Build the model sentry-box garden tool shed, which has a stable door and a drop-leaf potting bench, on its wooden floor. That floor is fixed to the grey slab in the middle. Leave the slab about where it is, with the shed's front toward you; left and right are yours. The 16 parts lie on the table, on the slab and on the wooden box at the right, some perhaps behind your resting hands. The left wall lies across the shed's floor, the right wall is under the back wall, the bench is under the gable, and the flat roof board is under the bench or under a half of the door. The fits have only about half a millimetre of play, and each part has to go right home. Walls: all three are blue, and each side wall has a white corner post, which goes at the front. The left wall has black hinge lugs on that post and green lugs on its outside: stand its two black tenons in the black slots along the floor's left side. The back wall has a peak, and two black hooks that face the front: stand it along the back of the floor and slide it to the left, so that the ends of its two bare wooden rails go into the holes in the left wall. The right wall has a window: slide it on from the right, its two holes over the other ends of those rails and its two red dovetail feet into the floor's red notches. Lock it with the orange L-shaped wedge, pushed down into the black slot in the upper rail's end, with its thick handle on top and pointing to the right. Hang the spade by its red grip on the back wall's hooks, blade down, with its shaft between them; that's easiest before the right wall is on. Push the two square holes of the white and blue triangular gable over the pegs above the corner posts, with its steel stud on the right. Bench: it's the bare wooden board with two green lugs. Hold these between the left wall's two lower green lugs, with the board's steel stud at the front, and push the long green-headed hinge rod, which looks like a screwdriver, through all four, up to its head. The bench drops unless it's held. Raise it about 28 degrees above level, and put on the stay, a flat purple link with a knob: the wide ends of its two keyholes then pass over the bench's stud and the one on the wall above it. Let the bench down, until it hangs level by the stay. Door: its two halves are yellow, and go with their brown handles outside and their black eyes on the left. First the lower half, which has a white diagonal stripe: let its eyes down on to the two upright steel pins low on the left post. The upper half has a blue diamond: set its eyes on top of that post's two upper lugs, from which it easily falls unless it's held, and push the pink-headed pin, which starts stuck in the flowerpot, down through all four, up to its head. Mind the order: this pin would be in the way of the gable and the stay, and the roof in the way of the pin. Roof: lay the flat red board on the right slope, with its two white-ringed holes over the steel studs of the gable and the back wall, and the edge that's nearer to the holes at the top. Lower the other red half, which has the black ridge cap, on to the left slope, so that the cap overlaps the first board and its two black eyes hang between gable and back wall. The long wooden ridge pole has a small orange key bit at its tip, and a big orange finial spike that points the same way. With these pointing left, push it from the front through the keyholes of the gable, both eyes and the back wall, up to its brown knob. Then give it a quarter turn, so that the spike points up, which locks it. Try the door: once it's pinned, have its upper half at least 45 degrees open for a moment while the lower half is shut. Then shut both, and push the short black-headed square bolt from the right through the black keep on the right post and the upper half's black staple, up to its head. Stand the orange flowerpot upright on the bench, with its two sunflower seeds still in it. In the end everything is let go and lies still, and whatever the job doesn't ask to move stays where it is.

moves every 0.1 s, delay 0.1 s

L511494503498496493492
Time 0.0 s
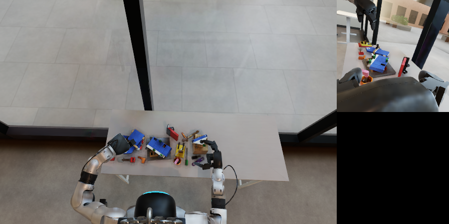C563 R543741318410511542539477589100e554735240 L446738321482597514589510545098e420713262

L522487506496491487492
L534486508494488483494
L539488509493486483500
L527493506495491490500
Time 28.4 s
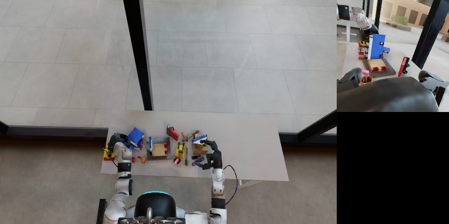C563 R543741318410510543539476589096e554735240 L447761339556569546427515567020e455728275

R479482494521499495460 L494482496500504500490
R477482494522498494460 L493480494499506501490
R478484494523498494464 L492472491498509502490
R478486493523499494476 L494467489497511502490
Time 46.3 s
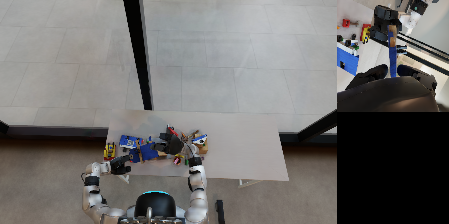C563 R487720317404528508471412464018e536723280 L458735309568433529550572548011e426724259

R499500500500500500505
R499501500500500499505
hold
hold
hold
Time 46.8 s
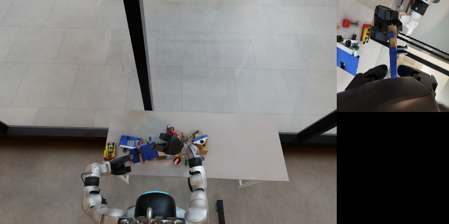C563 R486720317405529509470412464019e536723280 L458735309568433529550572548011e426724259

hold
R504498500
R507497499
R511495499
R513494499
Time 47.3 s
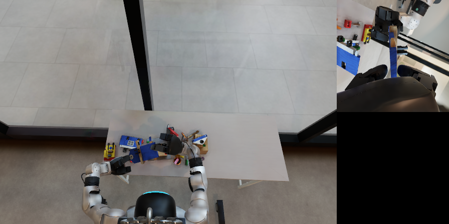C563 R487720317405530508469412464019e537723280 L458735309568433529550572548011e426724259

R512494499
R510495499
R510495499
R510495499
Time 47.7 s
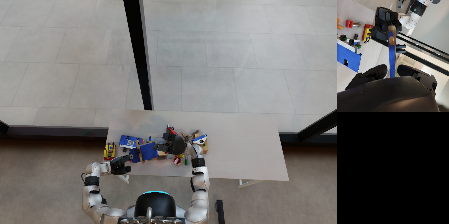C563 R491718316405530508469412464019e539723279 L458735309568433529550572548011e426724259

R510495499
R508496499
R506497500
R504498500
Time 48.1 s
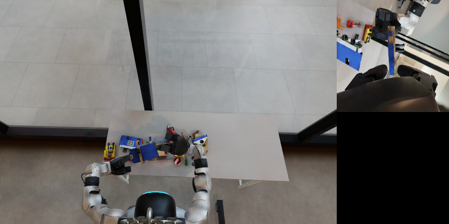C563 R493717316405530508470412464019e540723279 L458735309568433529550572548011e426724259

R503499501
R502499501
R502500501
R502499501
R502499501
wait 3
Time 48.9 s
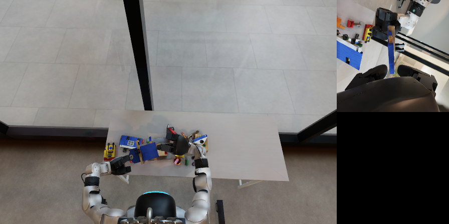C563 R494717316405529509470412464019e541724278 L458735309568433529550572548011e426724259

hold
R506496499502504500500
R513493498504509499500
R520488497507514498500
R524483497509517498500
R526480498510518498500
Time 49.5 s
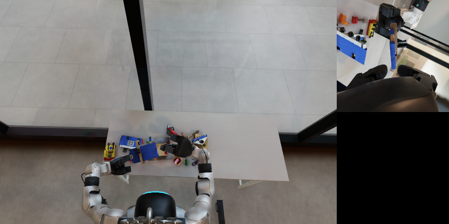C563 R499716315407531520464414465019e544727274 L458735309568433529550572548011e426724259

R527479498511519497500
R518485498508513498500
R516487498507512499500
R516490499505511499500
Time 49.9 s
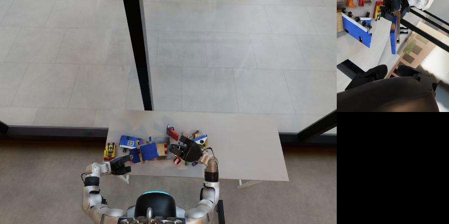C563 R507710314414530540454419464019e549730266 L458735309568433529550572548011e426724259

R518490498505512498500
R511493499504508499500
R509494499503507499500
R509496500502507499500
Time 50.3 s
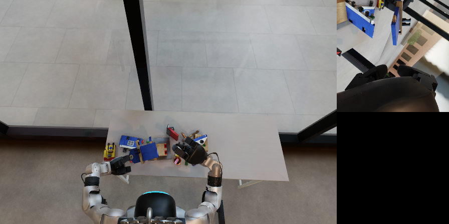C563 R511707314419529551449421465019e551731263 L458735309568433529550572548011e426724259

R509497499502507499500
R508497499502506499500
R508497499502506498500
R508497499502506498500
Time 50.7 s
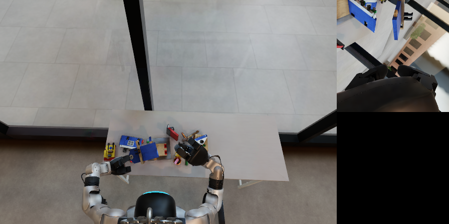C563 R514706314423528558447422467019e551732261 L458735309568433529550572548011e426724259

R508497499502506499500
R505499500501504499500
R503501500
R501502500
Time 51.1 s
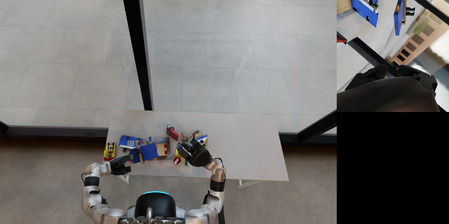C563 R516704313426527562444424467019e552732260 L458735309568433529550572548011e426724259

R501502500
R501502500
R501502500
hold
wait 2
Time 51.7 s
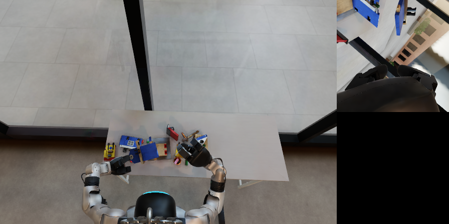C563 R517705313427528563443424468019e552732259 L458735309568433529550572548011e426724260

hold
L510492503504503507493
L521485507507505513493
L527479509510508517493
L527480509510508518493
L524484509510508519493
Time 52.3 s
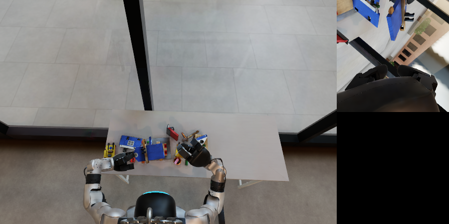C563 R517705313427528563443424468019e552732259 L464731311580443519542575551011e427723263

L524486509510508518493e501485519
L523488509510508519493e501482520
L523491508509508519493
L523492508509508518493
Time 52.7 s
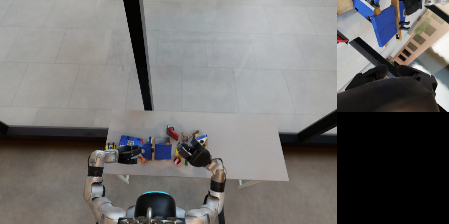C563 R517705313427528563443424468019e552732259 L472726315592461504529576557011e428718270

L521493508509508519493
L519494509509508520493
L518496510509508521493e508474521
L516498511509507520493e509473519
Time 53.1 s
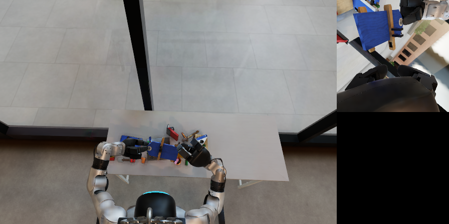C563 R517705313427528563443424468019e552732259 L479722317598483490520574564011e431712277

L515500511509506520493
L516501510509507519493
L514501512510507521493
L511502512510507521493
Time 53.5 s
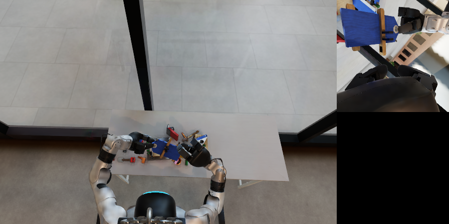C563 R517705313427528563443424468019e552732259 L485721321598507480510570571011e436703284

L510502512510506521493
L509504512510506521493
L509504513511506521493e520475509
L507505514511506521493e521475508
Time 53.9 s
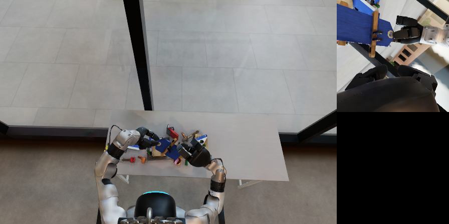C563 R517705313427528563443424468019e552732259 L490720323591531472503563578011e443696288

L506505514511506520493
L506507514511506520493
L504506515513506521493
L502506516513506522493
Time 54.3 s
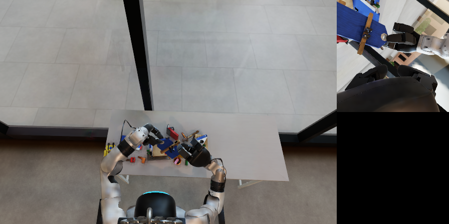C563 R517705313427528563443424468019e552732259 L494722326578553467499554584011e451689290

L501506516513506521493
L499507517514506521493
L497508518514506521493
L497508518514506522493
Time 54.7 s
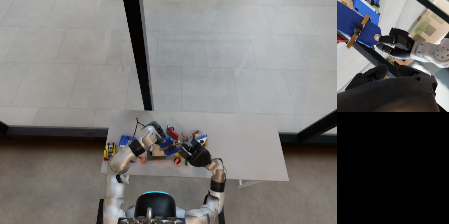C563 R517705313427528563443424468019e552732259 L496726329561572467497543590011e459687291

L496508518515506522493
L494507518514505521493
L492505517513505518493
L492503516512504515493
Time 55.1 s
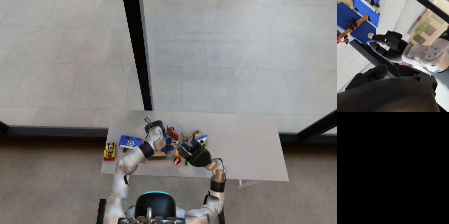C563 R517705313427528563443424468019e552732259 L497731332542586471498532595011e466688290

L492498514510502511493
L493499511508501508493
L491499510507500506493
L491501509506500505493
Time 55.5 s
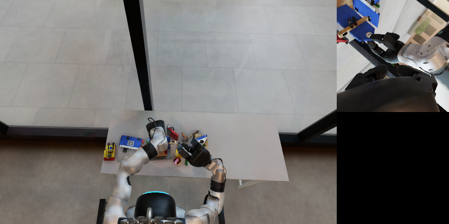C563 R517705313427528563443424468019e552732259 L496733333533591475499527596011e469689290

L491501509506500505493
L493499508506500505493
L494496508506500504493
L495495508505500504493
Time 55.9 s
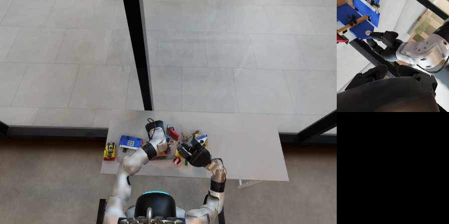C563 R517705313427528563443424468019e552732259 L495734334531592476499526597011e468690290

L495495508505499503493
L495495507505499503493
L494495507504499503493
L496495506504500503493
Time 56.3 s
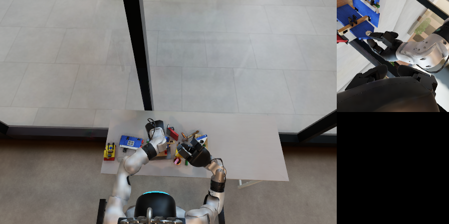C563 R517705313427528563443424468019e552732259 L494734335530593477499524597011e468690290

L498497504
L500497502
L500498501
hold
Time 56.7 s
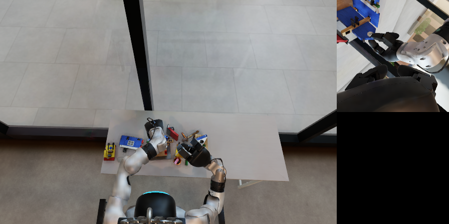C563 R517705313427528563443424468019e552732259 L493734336528594480498522598011e468690290

hold
hold
L500499501501499498493
L500498502503499497493
L500499501502499497493
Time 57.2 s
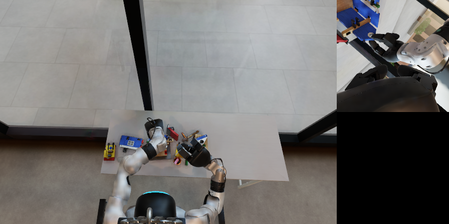C563 R517705313427528563443424468019e552732259 L493733336528594482498519598010e468690290

L501502498
L501503497
L500503498
L500503498
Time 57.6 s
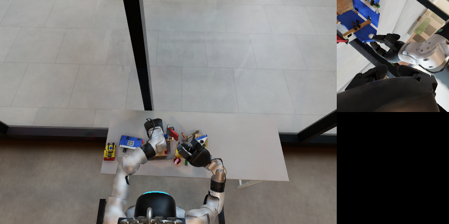C563 R517705313427528563443424468019e552732259 L493732336530594484498518598010e467689290

L500502499
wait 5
L500501500
L501502501
hold
